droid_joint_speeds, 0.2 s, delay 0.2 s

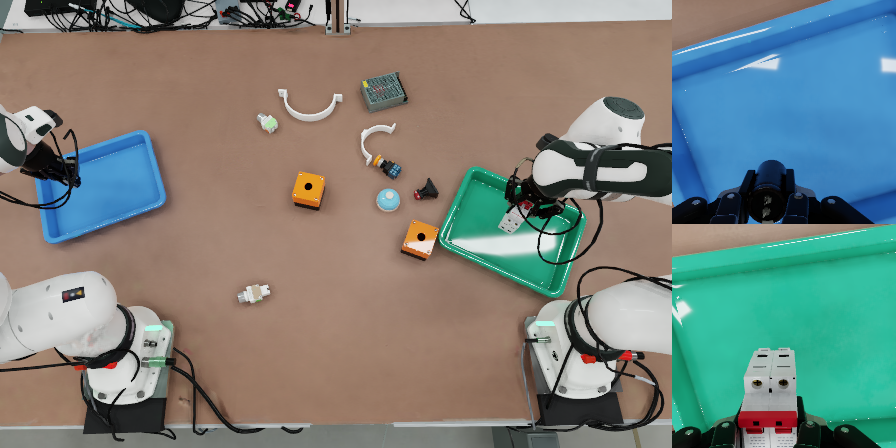R joints 7 -18 8 -168 21 142 32, 274 -424 111, -16 13 -98, -57 -82 -2, 37. L joints 18 2 8 -150 -2 151 22, 391 719 100, 0 -2 -100, 8 -100 2, 28. Camera -91 17 1036, 35 1 -94, -1 -100 -1

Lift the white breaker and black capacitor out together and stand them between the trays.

[0.01, 0.01, -0.01, 0.01, -0.04, -0.01, 0.04, 1.00, -0.04, 0.00, 0.04, 0.00, -0.01, 0.00, 0.00, 1.00]
